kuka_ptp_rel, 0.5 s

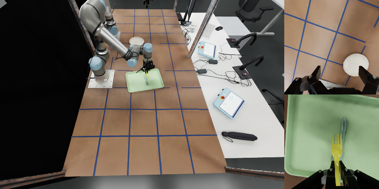R joints 79 -80 125 -136 -90 59, 471 -330 67, 0 0 -100, -94 -34 0, 13. L joints -63 -87 -93 -93 90 7, 468 463 342, -4 -1 -100, 34 -94 0, 88. Camera 408 -1135 988, 1 50 -87, 100 -1 1

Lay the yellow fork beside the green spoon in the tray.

R: PTP_REL {A1 -4.69, A2 -2.02, A3 3.10, A4 -1.12, A5 -0.17, A6 -0.24}
R: GRIP(0.0)
